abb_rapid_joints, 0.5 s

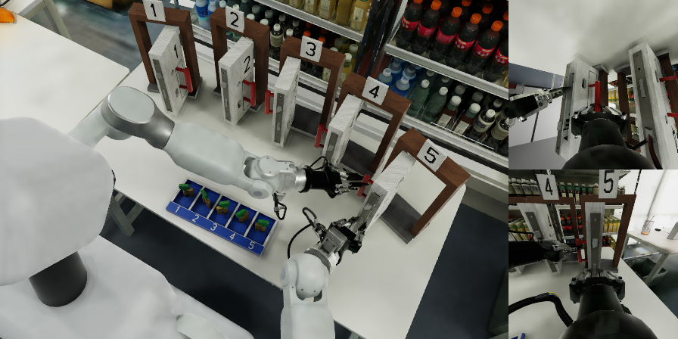R joints -71 39 18 120 64 -22 47, 528 -361 124, 86 -20 -46, -23 -97 0, 20. L joints 159 91 -94 -69 83 12 18, 616 -323 167, 59 -75 -29, 79 61 0, 17. Camera -13 -343 1179, 44 25 -86, 50 -87 0
T_ROB_R: MoveAbsJ [-70.7,39.1,17.6,119.7,64.2,-21.9,47.2], vmax, fine, tool0;
T_ROB_R: g_MoveTo 20.0;
T_ROB_L: MoveAbsJ [159.4,91.1,-94.3,-69.5,83.2,11.5,17.6], vmax, fine, tool0;
T_ROB_L: g_MoveTo 16.5;

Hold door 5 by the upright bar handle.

T_ROB_R: MoveAbsJ [-70.4,38.2,16.3,119.3,64.5,-20.3,47.3], vmax, fine, tool0;
T_ROB_R: g_MoveTo 0.0;
T_ROB_L: g_MoveTo 10.8;
